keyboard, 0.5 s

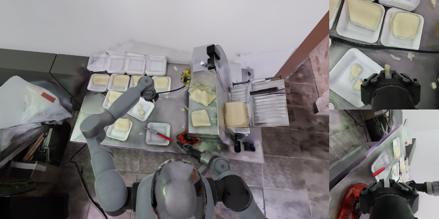R 74 1184 283, -68 50 54, -39 -87 31, 15. L -79 1251 593, 10 98 16, 98 -12 15, 16. Camera 1306, 0 92 39, 100 1 0

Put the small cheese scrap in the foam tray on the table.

L> a50 f4 s22 i4 e34 l1 x6
